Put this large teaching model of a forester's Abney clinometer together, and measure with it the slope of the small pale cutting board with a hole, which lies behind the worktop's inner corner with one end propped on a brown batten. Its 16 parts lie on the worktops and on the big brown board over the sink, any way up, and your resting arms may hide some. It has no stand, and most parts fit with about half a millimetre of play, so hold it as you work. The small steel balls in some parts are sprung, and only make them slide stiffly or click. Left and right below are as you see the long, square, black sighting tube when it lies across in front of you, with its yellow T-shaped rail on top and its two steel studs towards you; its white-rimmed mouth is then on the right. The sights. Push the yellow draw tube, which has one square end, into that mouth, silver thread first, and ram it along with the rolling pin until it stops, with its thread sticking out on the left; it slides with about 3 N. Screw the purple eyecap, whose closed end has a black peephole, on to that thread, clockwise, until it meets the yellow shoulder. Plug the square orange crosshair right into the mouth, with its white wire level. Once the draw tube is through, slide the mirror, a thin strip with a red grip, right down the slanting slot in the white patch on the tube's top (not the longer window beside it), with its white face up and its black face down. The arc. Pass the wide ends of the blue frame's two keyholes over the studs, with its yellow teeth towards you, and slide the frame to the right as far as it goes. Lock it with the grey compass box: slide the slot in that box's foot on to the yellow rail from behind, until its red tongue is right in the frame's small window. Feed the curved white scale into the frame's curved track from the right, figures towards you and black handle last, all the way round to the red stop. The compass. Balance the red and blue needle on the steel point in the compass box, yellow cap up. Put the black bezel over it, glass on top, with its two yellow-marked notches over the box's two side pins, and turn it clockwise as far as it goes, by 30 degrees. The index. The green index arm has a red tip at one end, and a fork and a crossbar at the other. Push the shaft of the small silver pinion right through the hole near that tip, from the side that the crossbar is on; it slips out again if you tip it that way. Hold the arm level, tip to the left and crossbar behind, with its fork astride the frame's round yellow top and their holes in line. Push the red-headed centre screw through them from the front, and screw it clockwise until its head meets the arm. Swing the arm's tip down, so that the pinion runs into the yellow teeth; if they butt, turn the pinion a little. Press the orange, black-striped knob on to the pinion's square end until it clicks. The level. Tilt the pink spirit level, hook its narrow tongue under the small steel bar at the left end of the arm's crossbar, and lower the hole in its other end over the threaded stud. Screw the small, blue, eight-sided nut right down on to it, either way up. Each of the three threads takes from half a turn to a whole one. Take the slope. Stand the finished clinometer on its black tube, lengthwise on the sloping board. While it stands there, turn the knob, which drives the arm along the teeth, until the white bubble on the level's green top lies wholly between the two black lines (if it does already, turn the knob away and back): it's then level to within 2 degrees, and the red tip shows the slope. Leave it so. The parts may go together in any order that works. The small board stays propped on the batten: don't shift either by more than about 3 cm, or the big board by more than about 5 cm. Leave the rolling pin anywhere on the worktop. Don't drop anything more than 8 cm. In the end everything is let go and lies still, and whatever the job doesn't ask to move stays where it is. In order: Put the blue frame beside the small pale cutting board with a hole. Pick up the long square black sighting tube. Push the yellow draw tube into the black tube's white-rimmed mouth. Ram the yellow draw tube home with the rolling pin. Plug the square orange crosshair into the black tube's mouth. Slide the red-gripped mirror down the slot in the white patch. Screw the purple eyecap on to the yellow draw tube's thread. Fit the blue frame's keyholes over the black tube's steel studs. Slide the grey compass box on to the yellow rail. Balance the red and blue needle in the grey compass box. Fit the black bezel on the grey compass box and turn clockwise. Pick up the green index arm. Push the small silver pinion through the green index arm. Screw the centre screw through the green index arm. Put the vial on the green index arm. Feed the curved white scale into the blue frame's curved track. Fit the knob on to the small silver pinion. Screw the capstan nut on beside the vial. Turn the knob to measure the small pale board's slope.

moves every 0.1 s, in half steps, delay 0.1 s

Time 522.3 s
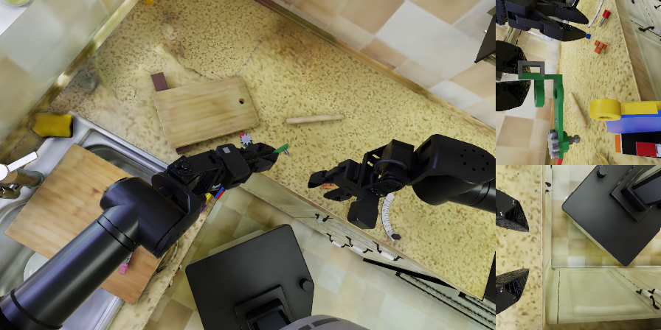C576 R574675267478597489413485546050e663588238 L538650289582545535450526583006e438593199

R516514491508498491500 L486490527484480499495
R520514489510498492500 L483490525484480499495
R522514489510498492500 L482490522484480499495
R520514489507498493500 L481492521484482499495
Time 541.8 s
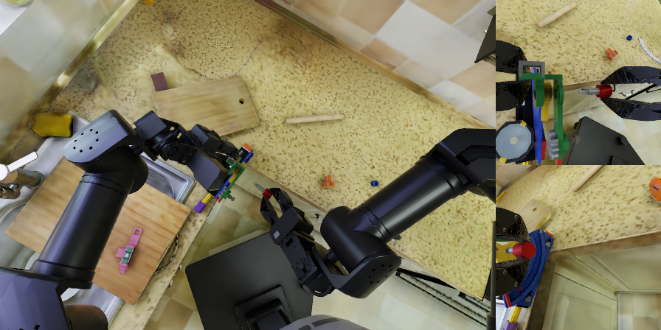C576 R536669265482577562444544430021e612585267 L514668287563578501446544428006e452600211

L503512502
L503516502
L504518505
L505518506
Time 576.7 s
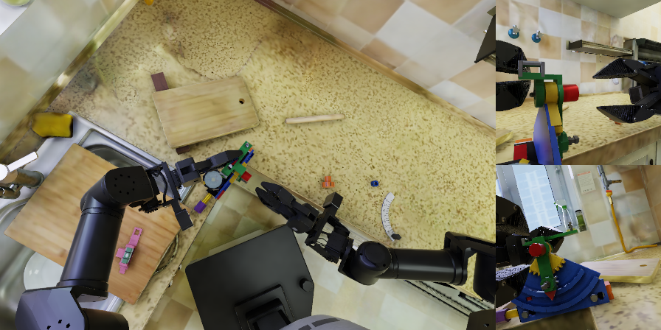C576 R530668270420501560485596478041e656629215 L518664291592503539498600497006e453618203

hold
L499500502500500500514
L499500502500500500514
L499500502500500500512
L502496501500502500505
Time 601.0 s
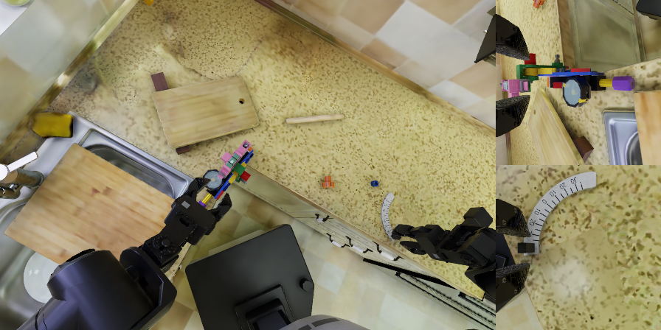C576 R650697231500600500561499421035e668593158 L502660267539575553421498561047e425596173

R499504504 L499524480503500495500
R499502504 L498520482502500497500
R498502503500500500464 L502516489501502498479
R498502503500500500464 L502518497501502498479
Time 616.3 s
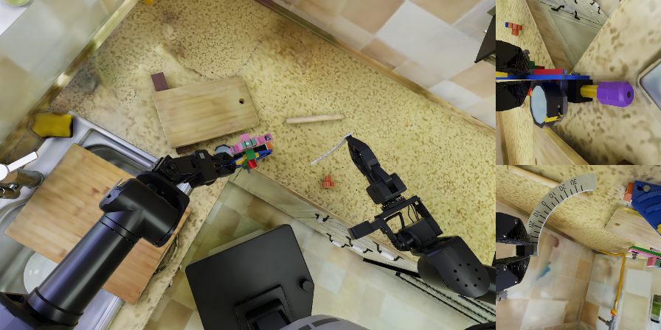C576 R585647298460520589468405507013e675600200 L514682288565571526462500593006e440606197

R466504489507498490490 L503504499
R467502492508498491490 L503504499
R473502493508500491490 L503504499
R473502493507502493490 L503504499
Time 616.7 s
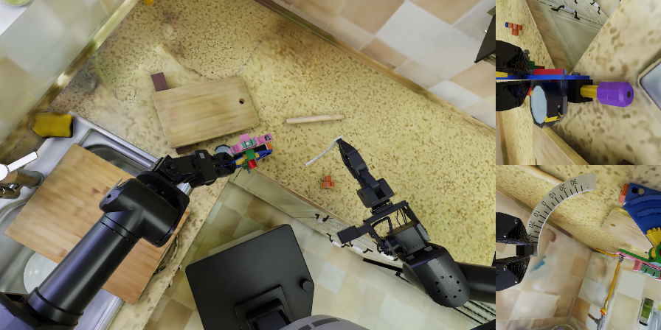C576 R580647296460519590462408502013e673605204 L514682288565571526462500593006e440606197

R471502492507500493490 L503504499
R473502493508500491490 L503504499
R473502493508500491490 L503504499
R473502493508500491490 L503504499
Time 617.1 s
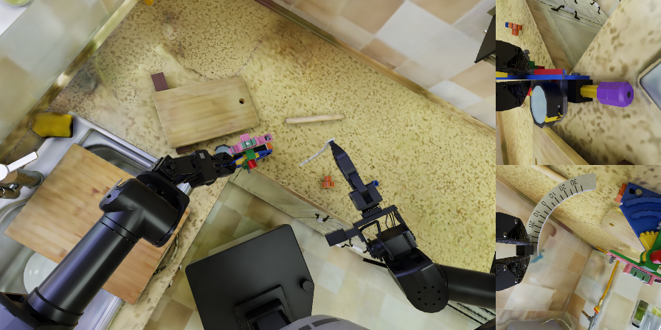C576 R573648294461515591455411496013e669616200 L514682288565571526462500593006e440606197

R475500495507500490490 L503504499
R475502495507500490490 L503504499
R473500493508500491490 L503504499
R473502493508500491490 L503504499
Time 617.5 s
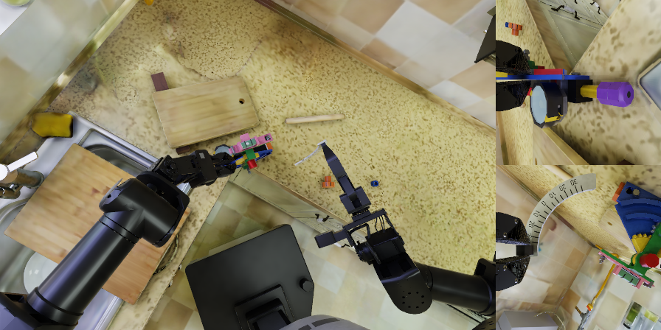C576 R568648293461513591449414491013e665623198 L514682288565571526462500593006e440606197

R473502493508500491490 L503504499
R473502493508500491490 L503504499
R473502493507500493490 L503504499
R473500493507500493490 L503504499
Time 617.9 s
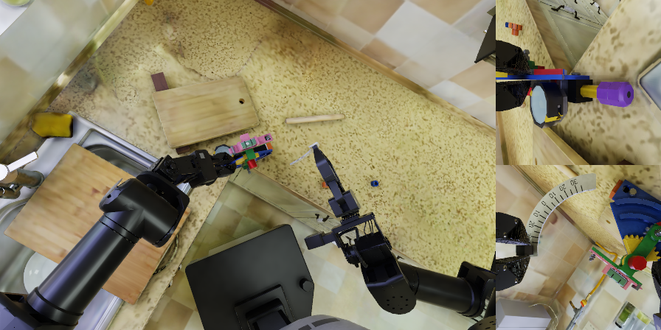C576 R563648291462510592444419486013e660629195 L514682288565571526462500593006e440606197

R473500493508502491490 L503504499
R473502493508502491490 L503504499
R471502492507500490490 L503504499
R473502493507500490490 L503504499
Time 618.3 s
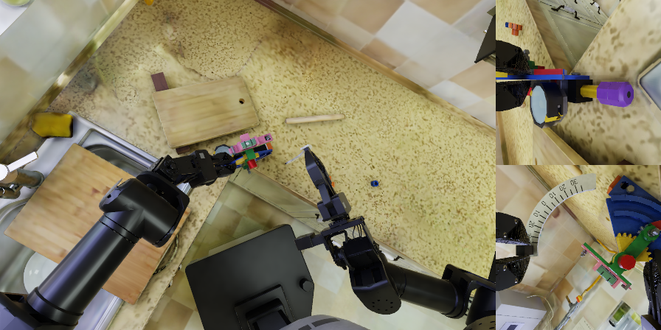C576 R557648289463507592438424481013e655635193 L514682288565571526462500593006e440606197

R475500495508500491490 L503504499
R473502493508500491490 L503504499
R473502493507500493490 L503504499
R475500495507500493490 L503504499
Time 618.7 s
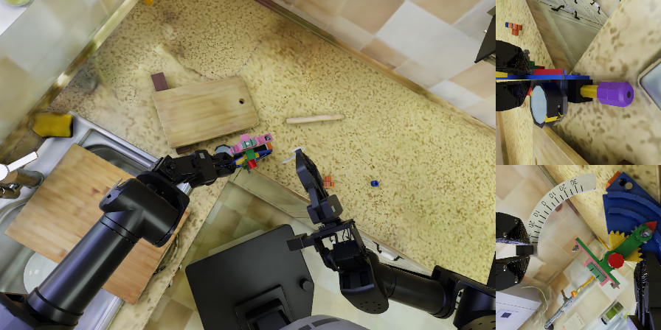C576 R551648288463504593433430476013e650639192 L514682288565571526462500593006e440606197

R476500496506500492490 L503504499
R478500497506500492490 L503504499
R481500496506500495490 L503504499
R483502496505500496490 L503504499
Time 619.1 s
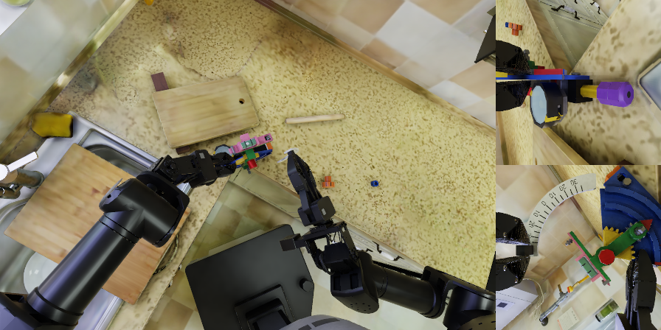C576 R546648287462501593429435472014e647642191 L514682288565571526462500593006e440606197

R489502498 L503504499
R489500502502500497490 L503504499
R489500505 L503504499
R489500505502500497490 L503504499
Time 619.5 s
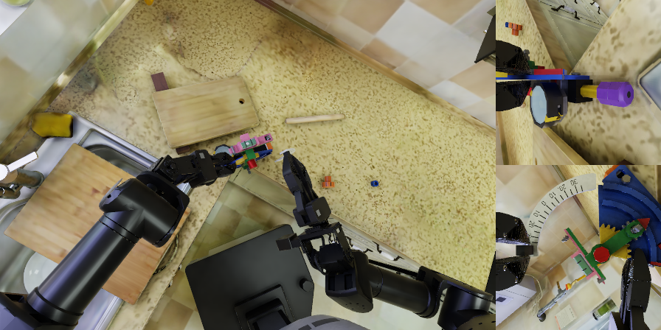C576 R544648287462500593428437471014e645643191 L514682288565571526462500593006e440606197

R489500505 L503504499
R489500505502500497490 L503504499
R491498503 L503504499
R493500503503502499490 L503504499
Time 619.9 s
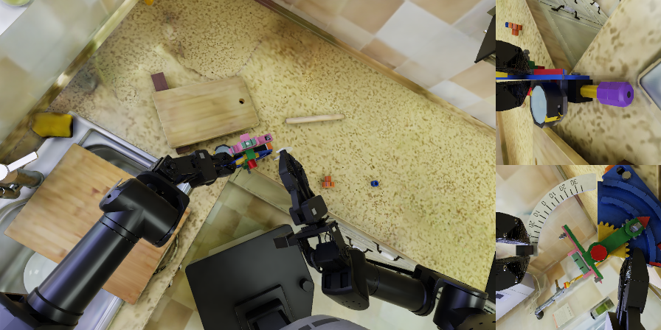C576 R542648287462500592427439470014e643644192 L514682288565571526462500593006e440606197

R493500503503502499490 L503504499
R493500503 L503504499
R493498503501500498490 L503504499
R495500504 L503504499
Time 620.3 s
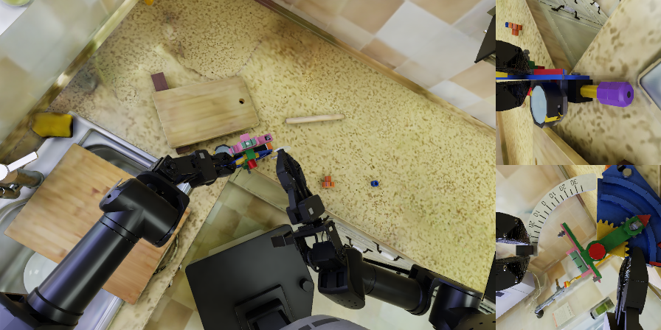C576 R541648288462499593426440469014e641645192 L515682288565571526462500593006e440606197

R495500507 L503504499
R497500508 L503504499
R497498508 L503504499
R497498508 L503504499
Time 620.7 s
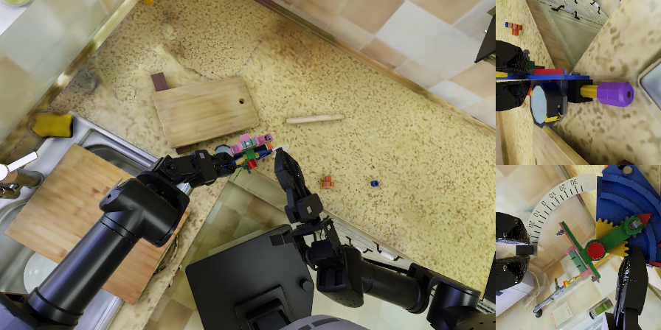C576 R540648289462499593426441469014e640646193 L515682288565571526462500593006e440606197

R498498511 L503504499
R499500509 L503504499
R499500504 L503504499
L503504499
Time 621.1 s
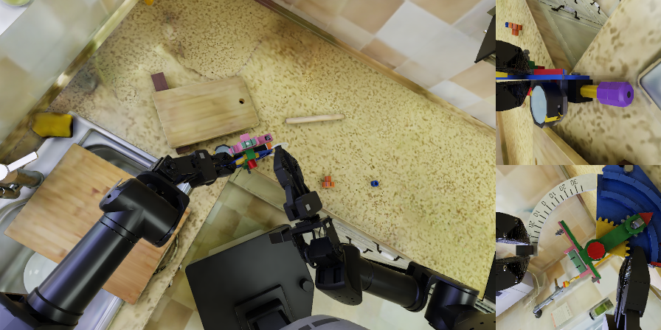C576 R539648290462499593426441469014e640646193 L515682288565571526462500593006e440606197

L503504499
L503504499
L503504499
L503504499
L503504499
L503504499
L503504499
L503504499
L503504499
L503504499
L503504499
R501500503 L503504499
R501500506499500502490 L503504499
R502500508498498503490 L503504499
R502500508 L503504499
R503500507499500502490 L503504499
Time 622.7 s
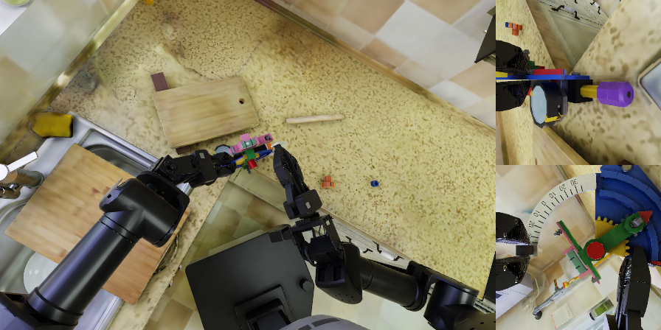C576 R539649291462500592427439469014e639646193 L515682288565571526462500593006e440606197

R501500506499500504490 L503504499
R501500506 L503504499
R502502508498500503490 L503504499
R503500507 L503504499
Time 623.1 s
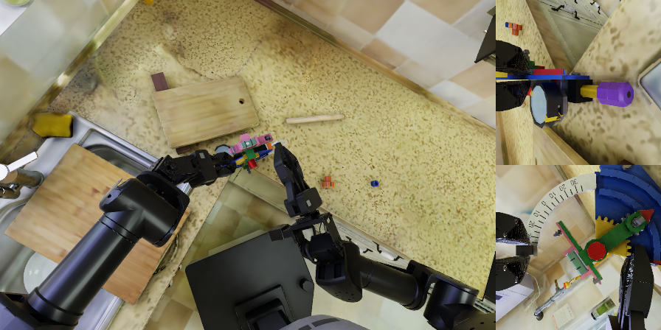C576 R539649292461499592428437470014e639646194 L515682288565571526462500593006e440606197

R501498503 L503504499
L503504499
L503504499
L503504499
L503504499
L503504499
L501504498
L501504498
L503504499
L503504499
L501504498
L501504498
L503504499
R501502503498500503490 L503504499
R500504507497500505490 L501504498
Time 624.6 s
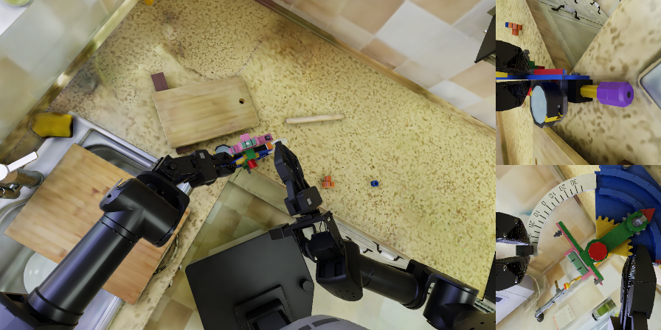C576 R539649293461500592429436470014e639647194 L515682288565571526462500593006e440606197

R503502507 L501504498
R505502506498500506490 L503504499
R505504506497500508490 L503504499
R505508506497502508490 L501504498
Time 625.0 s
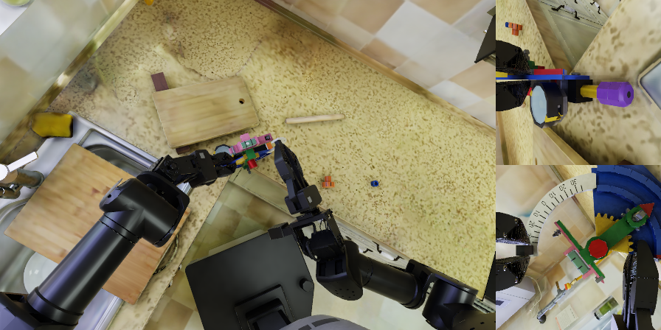C576 R540649294461500592432433471014e639647194 L515682288565571526462500593006e440606197

R505508506497502505490 L501504498
R505510503497500505490 L503504499
R506512502495500507490 L503504499
R506510502497500508490 L501504498
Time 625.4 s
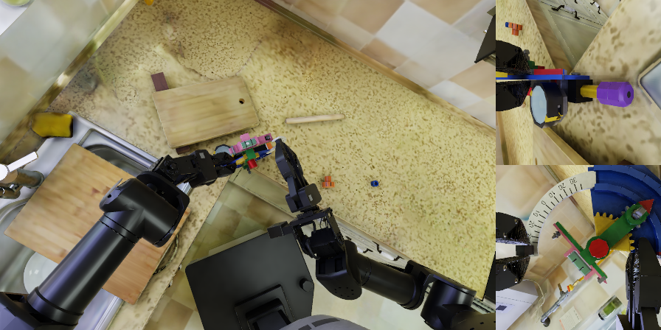C576 R540650295462500592435429473013e638647193 L515682288565571526462500593006e440606197

R506510502497500508490 L501504498
R504510501495500507490 L501504498
R503512499495500507490 L501504498
R504510501495500507490 L501504498
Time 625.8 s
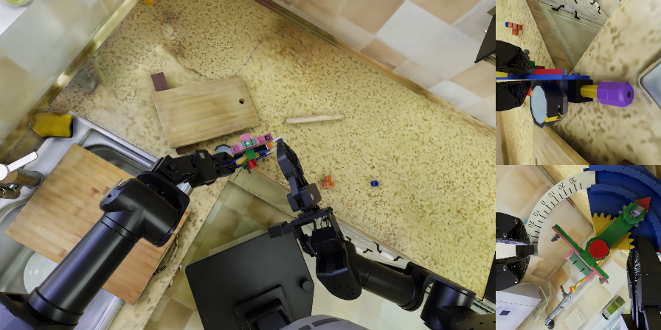C576 R541651295462499592439426474013e638647192 L515682288565571527462500593006e440606197

R503510499497500505490 L501504498
R501510498 L501504498
R499508497 L501504498
R499508497 L501504498
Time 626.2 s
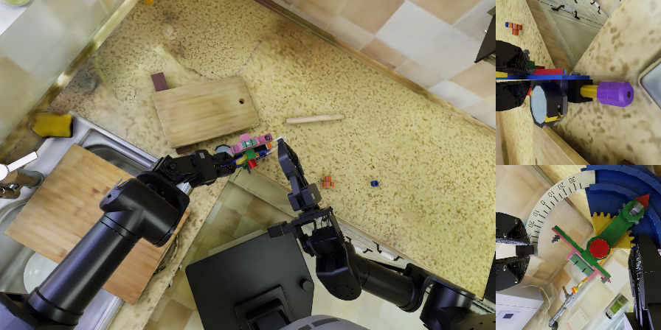C576 R542651296462499593441423475013e637648192 L515682288565571527462500593006e440606197

R499508497 L501504498
R499508497 L501504498
R498508499 L501504498
R498506499 L501504498
R498506499 L501504498
R498506499 L501504498
R500506500 L501504498
R500504500 L501504498
R500504500 L501504498
R500504500 L501504498
R500504500 L501504498
R500504500 L501504498
R500504500 L501504498
R500504500 L501504498
R501512498498502506490 L501504498
R502518497497504515490 L501504498
R502522497493504517490 L501504498
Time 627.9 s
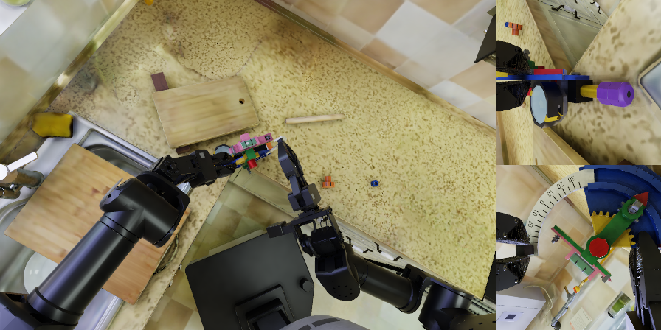C576 R542652296463498593444421476014e636648191 L515682288565571527462500593006e440606197

R502520497494502515490 L501504498
R501518498495502514490 L501504498
R499518497496502509490 L501504498
R501516498494500508490 L501504498
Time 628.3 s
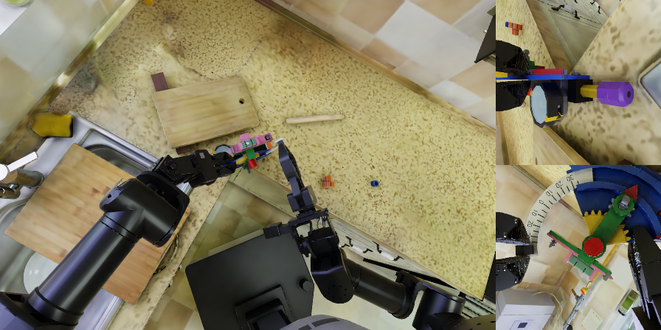C576 R543654295465496594452415479014e633649187 L515682288565571527462500593006e440606197

R501516498493500510490 L501504498
R500518500493500510490 L501504498
R498518499494500508490 L501504498
R499520497493498507490 L501504498
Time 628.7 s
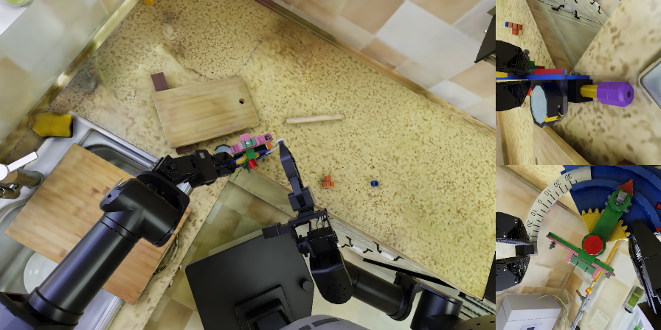C576 R543655296466496594459411481014e632650186 L515682288565571527462500593006e440606197

R499520497494498505490 L501504498
R499520497494498505490 L501504498
R499520497494500505490 L501504498
R499522497491500506490 L501504498
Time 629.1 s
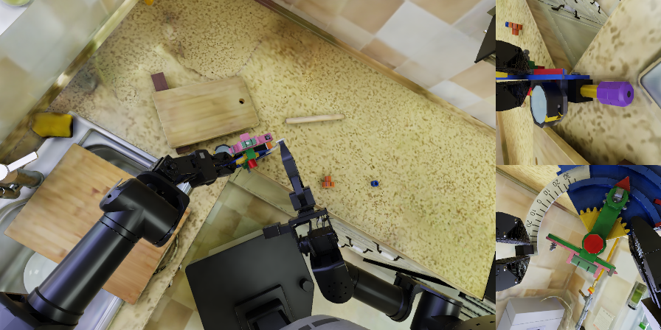C576 R544656296466495594464408482014e632650186 L515682288565571527462500593006e440606197

R498522499493498507490 L501504498
R499524497493498507490 L501504498
R498522496492498504490 L501504498
R498524496492500504490 L501504498
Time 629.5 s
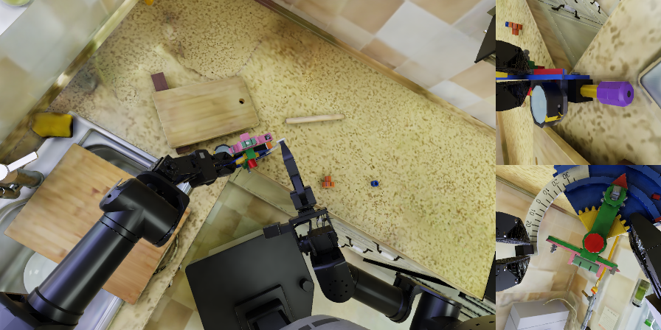C576 R545657296466495594469406484014e631650185 L515682288565571527462500593006e440606197

R498524496491500506490 L501504498
R496524495492498504490 L501504498
R496522495494498501490 L501504498
R495520494 L501504498
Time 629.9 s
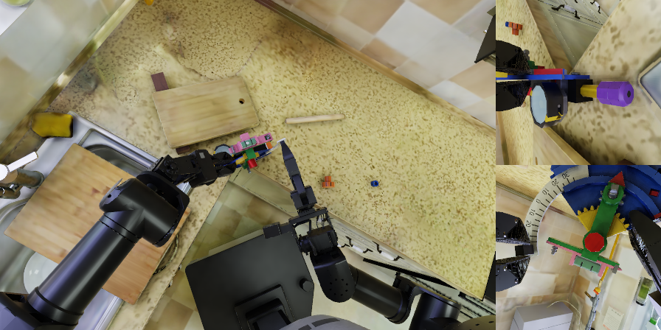C576 R545658297467496594473405486014e631650185 L515682288565571527462500593006e440606197

R493520495 L501504498
R493518495 L501504498
R496518495 L501504498
R496518495494498498490 L502504497
R493518495494498498490 L501504498
R493518495 L501504498
R495518494 L501504498
R495518494 L501504498
R493518495 L501504498
R493518495 L501504498
R493518495 L501504498
R495520494497498505490 L501504498
R493522493495498514490 L501504498
R495528494492500519490 L502504497
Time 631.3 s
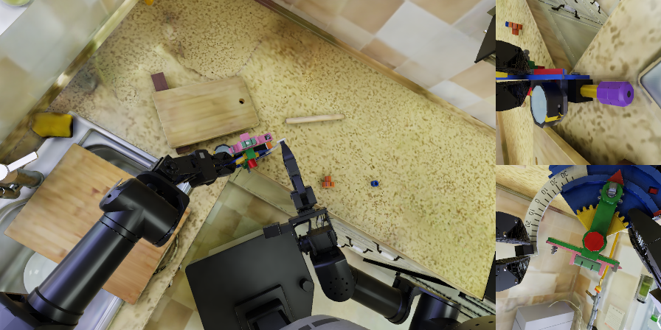C576 R545658297467494594477404486015e630650184 L515682288565571527462500593006e440606197

R495532494489500519490 L502504497
R495538494486498520490 L501504498
R495544494485498521490 L501504498
R495546494484498520490 L502504497
